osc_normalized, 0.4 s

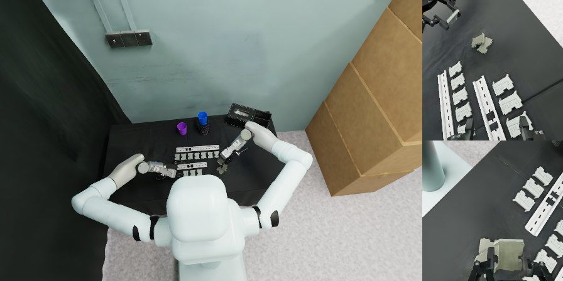R 408 -117 131, -20 58 -79, 77 59 24, 35. L 391 125 112, 14 -76 -63, -82 26 -51, 60. Camera -177 -25 1336, 52 -3 -85, -10 -100 -2

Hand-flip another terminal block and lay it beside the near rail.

[-0.026, 0.193, 0.208, 0.237, 0.116, 0.011, 0.34, -0.023, 0.020, 0.216, -0.159, -0.353, -0.262, -0.69]
